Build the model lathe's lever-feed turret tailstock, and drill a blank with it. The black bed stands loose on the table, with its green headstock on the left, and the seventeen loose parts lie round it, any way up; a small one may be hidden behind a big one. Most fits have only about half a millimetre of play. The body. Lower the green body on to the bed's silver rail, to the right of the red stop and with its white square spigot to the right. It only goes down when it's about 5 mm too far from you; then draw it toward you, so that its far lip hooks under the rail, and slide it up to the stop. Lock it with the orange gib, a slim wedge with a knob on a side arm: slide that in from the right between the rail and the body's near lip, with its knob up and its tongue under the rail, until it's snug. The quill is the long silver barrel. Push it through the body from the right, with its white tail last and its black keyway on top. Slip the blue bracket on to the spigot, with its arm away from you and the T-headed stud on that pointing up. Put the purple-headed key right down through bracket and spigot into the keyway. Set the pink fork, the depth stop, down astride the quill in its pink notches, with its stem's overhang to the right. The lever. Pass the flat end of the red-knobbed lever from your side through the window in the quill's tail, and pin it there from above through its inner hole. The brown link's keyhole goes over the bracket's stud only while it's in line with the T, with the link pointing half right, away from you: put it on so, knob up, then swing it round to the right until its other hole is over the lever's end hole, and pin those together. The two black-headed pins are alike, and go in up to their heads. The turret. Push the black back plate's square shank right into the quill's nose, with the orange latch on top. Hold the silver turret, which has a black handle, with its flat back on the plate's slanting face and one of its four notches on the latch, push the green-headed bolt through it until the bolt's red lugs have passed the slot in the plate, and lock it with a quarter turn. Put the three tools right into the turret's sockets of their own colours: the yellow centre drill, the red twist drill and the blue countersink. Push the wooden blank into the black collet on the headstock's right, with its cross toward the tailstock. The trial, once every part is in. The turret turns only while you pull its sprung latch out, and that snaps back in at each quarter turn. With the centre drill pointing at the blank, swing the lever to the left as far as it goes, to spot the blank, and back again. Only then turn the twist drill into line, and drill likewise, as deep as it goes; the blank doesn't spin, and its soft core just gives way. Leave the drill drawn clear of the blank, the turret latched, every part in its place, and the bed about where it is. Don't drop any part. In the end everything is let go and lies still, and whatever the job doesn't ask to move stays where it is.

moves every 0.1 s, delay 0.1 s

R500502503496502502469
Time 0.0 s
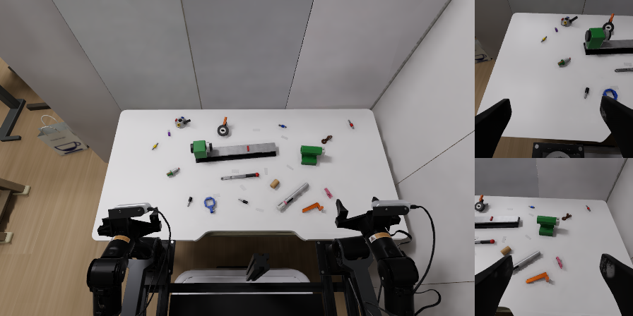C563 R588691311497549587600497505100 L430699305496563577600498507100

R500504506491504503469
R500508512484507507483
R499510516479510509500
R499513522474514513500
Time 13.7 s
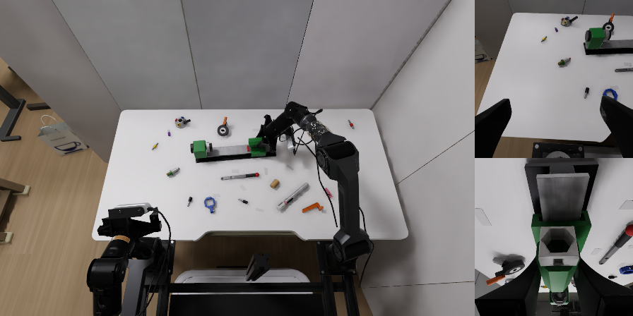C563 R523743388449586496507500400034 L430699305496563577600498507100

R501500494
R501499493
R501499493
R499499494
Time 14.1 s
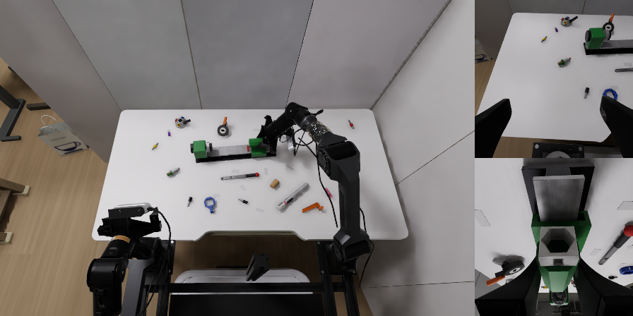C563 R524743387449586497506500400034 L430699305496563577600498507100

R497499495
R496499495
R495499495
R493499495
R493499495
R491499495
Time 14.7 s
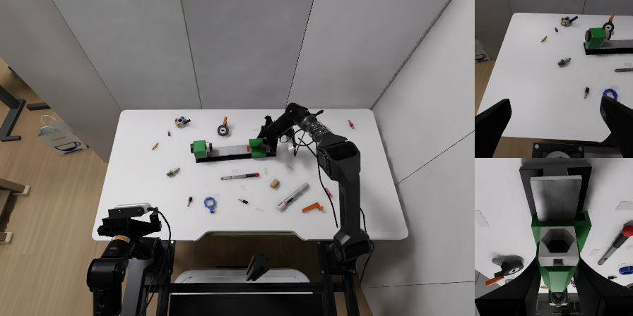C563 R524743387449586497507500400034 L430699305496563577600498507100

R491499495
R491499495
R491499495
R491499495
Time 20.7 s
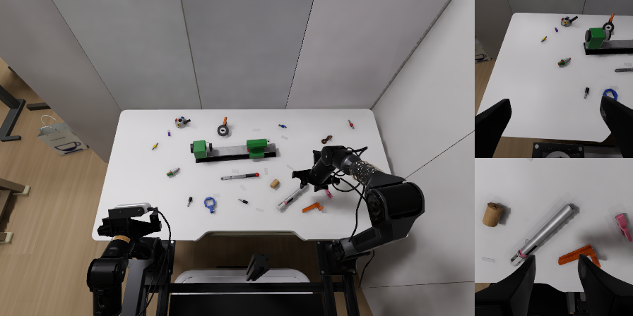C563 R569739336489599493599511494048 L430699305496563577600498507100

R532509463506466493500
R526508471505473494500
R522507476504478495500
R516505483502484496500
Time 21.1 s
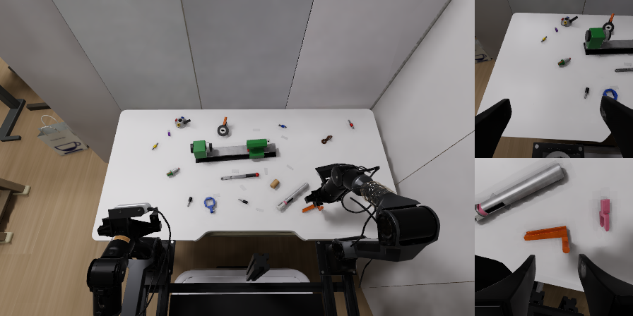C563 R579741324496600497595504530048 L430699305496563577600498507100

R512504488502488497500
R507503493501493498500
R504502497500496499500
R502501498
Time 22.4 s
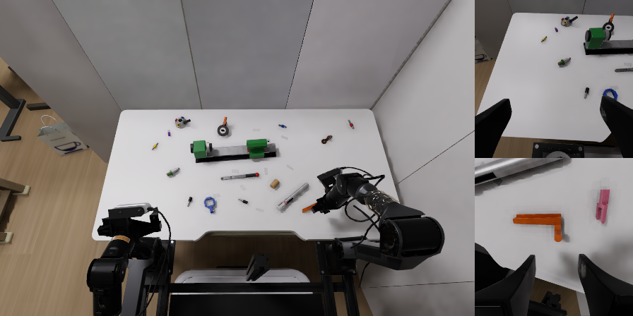C563 R583742320499600498591501542048 L430699305496563577600498507100

R501515503501500500490
R501520504502500499500
R501523503
R500523502
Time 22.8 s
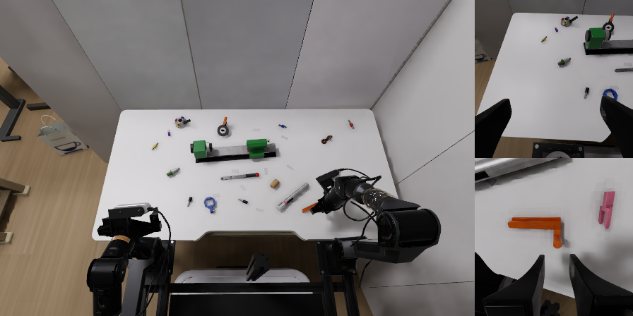C563 R583746320500600500590500543027 L430699305496563577600498507100

R499520502
R499517502
R500512501
R500509500
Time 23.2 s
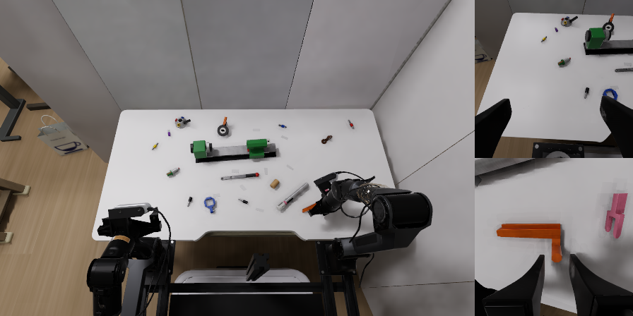C563 R583754321500600501590499543027 L430699305496563577600498507100

R499505500
R499503500
hold
hold
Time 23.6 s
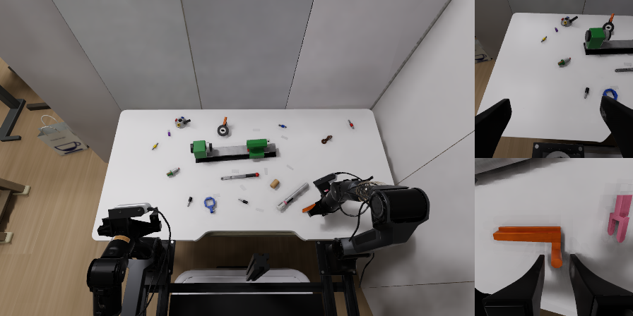C563 R583755321500600501590499543027 L430699305496563577600498507100

hold
R500501499499501500472
R500501499499501500472
R500500500499501500488
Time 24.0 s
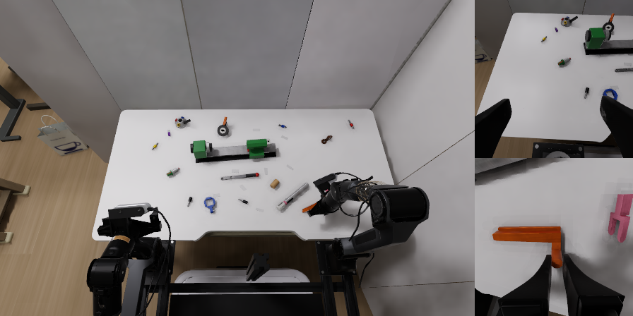C563 R583755321500600501590499543011 L430699305496563577600498507100

R500500500500501500490
R500500500500501500490
R500500500500501500490
hold
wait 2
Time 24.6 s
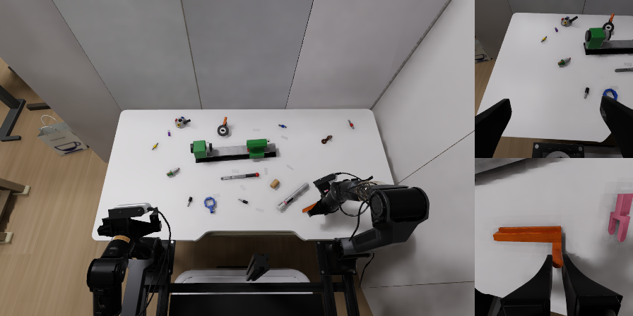C563 R583755321500600501591499542010 L430699305496563577600498507100

hold
R500492500
R499483501
R491477514499500500490
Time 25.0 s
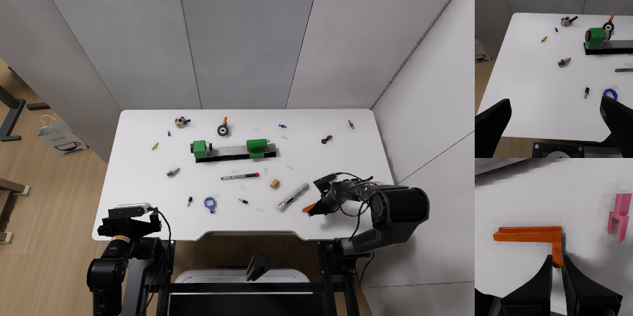C563 R583755321501600501591499541010 L430699305496563577600498507100

R483475526
R472476542498502501490
R465478551497505501490
R461481555497508501490
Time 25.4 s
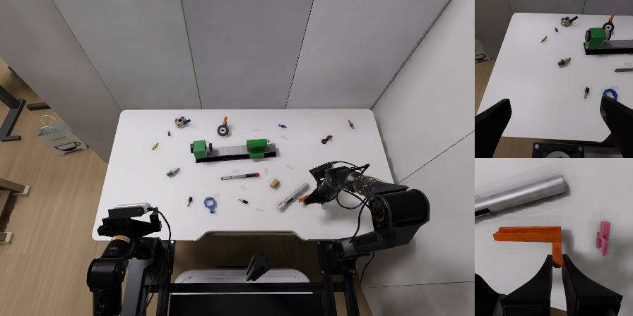C563 R579748329501600500591499541010 L430699305495563577600498507100

R460483556498510500490
R460485555499513500490
R460486555500514500490
R460487555501515501490
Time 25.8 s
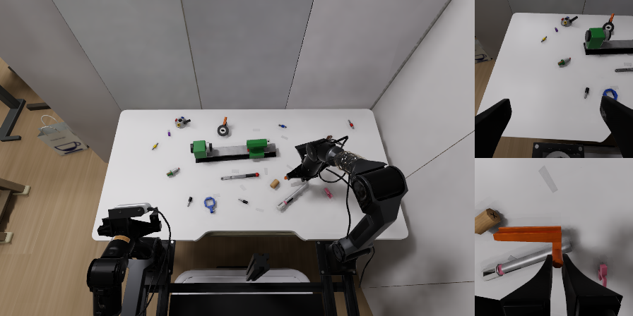C563 R565743351502600498596499529010 L430699305495563577600498507100

R460488556501516502490
R466497547502514502490
R472506537501511502490
R482515521501506501490
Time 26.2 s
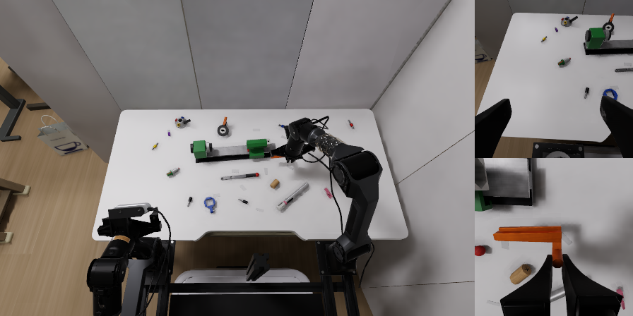C563 R553742369501600500599499512010 L430699305495563577600498507100

R490520510
R494516505
R495511506
R496504505
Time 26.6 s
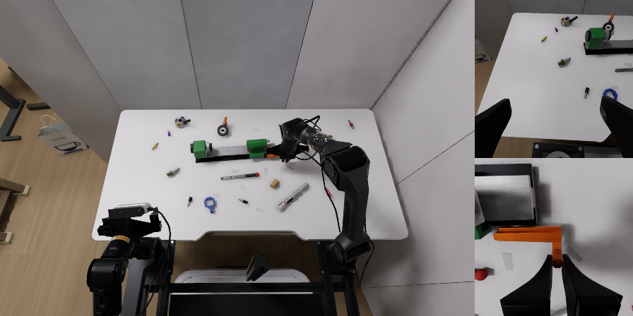C563 R550750372501600498600499507010 L430699305495563577600498507100

R497500503
R497497502
R497496502
R498496502
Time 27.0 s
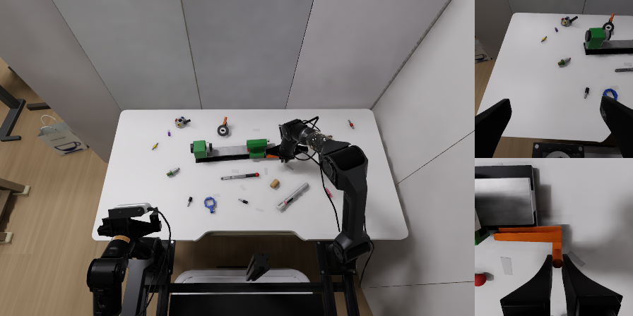C563 R550751373501600499600499507010 L430699305495563577600498507100

R498496502
R498496502
R498496501
R498497501
R499497501
R499498501
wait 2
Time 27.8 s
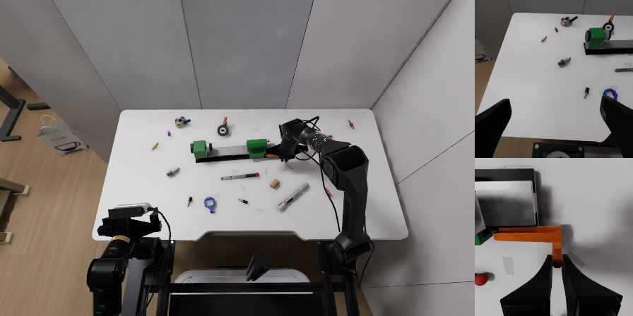C563 R550751373501600500600499508010 L430699305495563577600498507100

hold
R499499502
R499499504
R499500505
R499501505500499501490
R497502503
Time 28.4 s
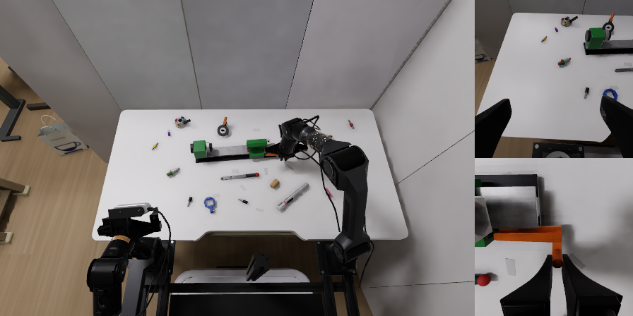C563 R549750374500600501600500508010 L430699305495563577600498507100

R495502502
R496502502
R497502502
R498502502
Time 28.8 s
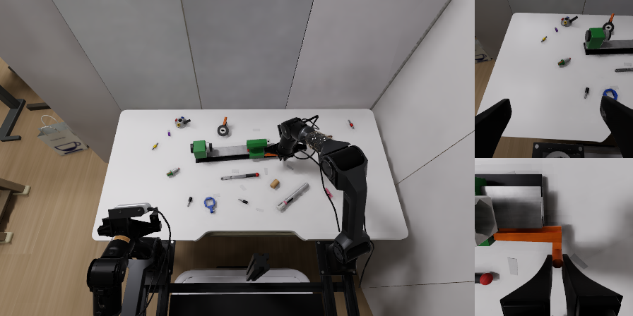C563 R548750374500600500600500510010 L430699305495563577600498507100

R499502502
R499502502
R500501502
hold
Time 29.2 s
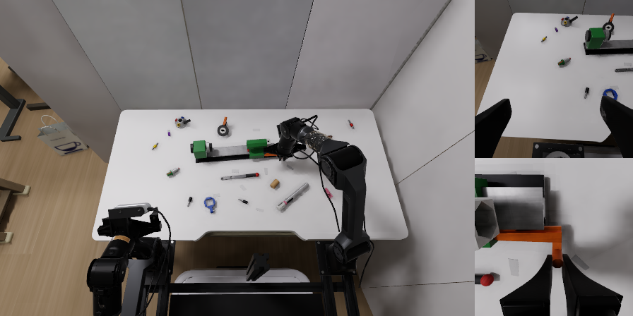C563 R548750374500600500600500510011 L430699305495563577600498507100

hold
hold
hold
R500500501
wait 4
R500501500
R498501500
R497500500
R496500499
R493500499
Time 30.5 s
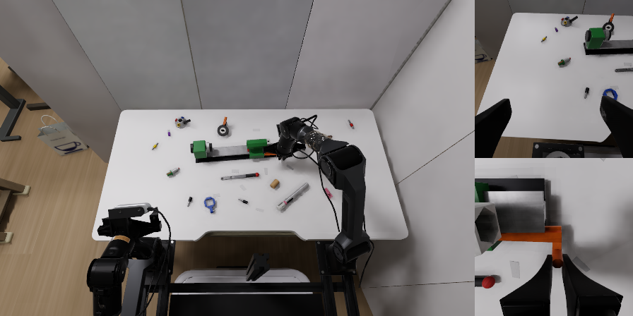C563 R547750375499600500600501509011 L430699305495563577600498507100

R491500499
R492500499
R500500500
R500500500
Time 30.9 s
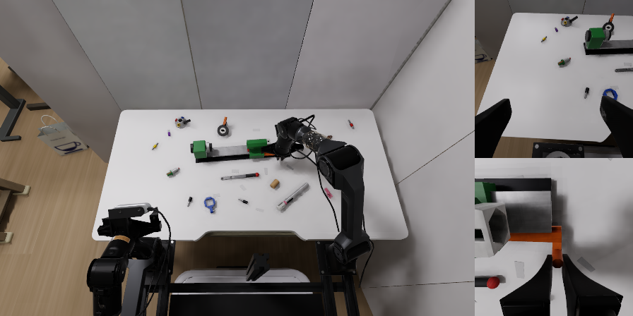C563 R545751375500600500600500509011 L430699305495563577600498507100

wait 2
R499500500500500500509
R498500500
R497500500
R495500499
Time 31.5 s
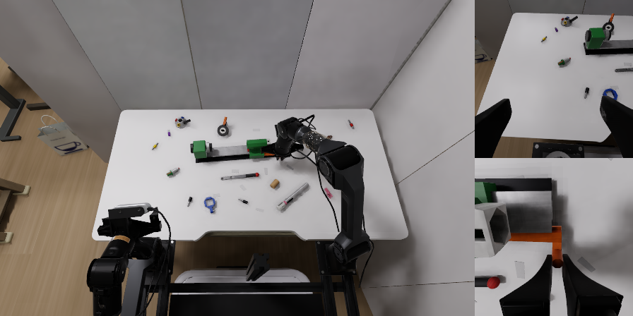C563 R545751375500600500600500509011 L430699305495563577600498507100

R493500499
R490500499
R491500499
R491500499
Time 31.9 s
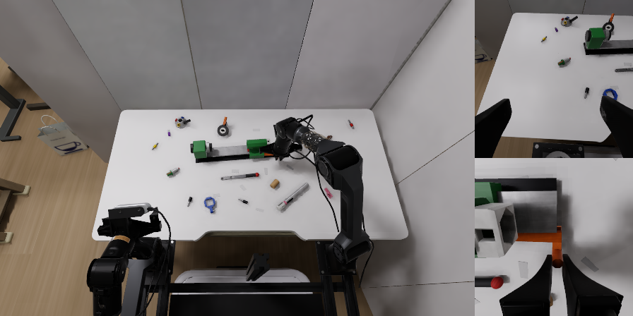C563 R544751375499600500600501508011 L430699305495563577600498507100

R490500499
R491500499
R491500499
R491500499
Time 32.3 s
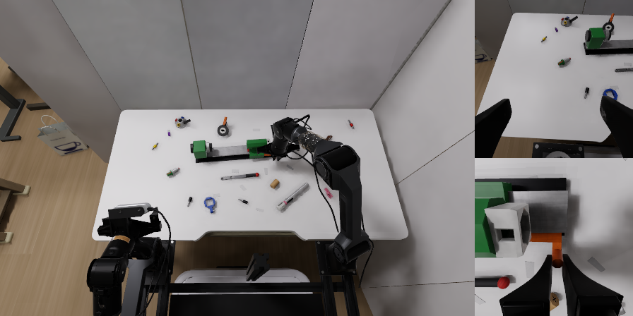C563 R541751374499600500600501508011 L430699305495563577600498507100

R492500499
R491500499
R490500499
R491500499
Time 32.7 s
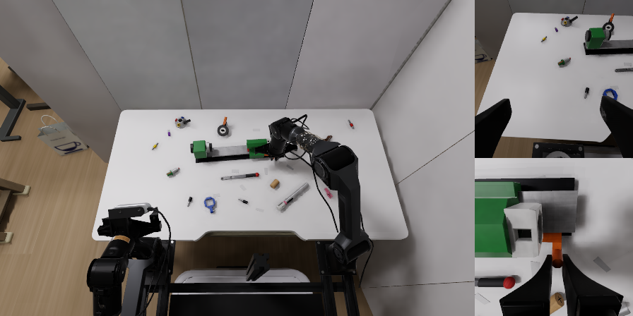C563 R539751374499600500600501508011 L430699305495563577600498507100

R491500499
R491501499
R492500499
R492501499
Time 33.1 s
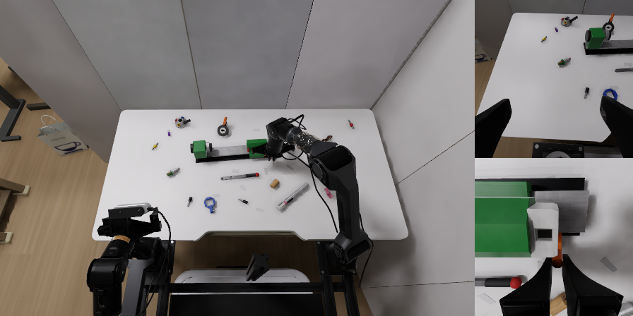C563 R537751374499600500600501508011 L430699305495563577600498507100

R491501499
R491501500
R500500500
R500500500
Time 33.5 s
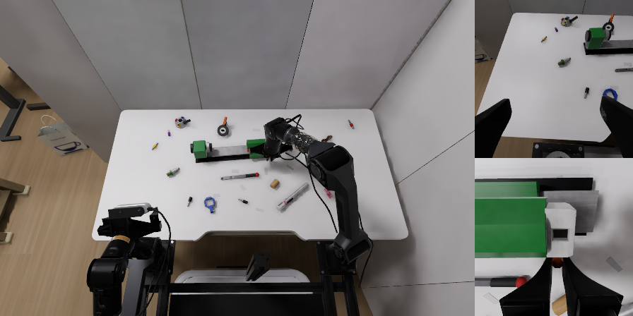C563 R535751374500600500600500508011 L430699305495563577600498507100

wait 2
R499500500
R498500500
R497500500
R496500499
R495500499
R494500499
R495500500
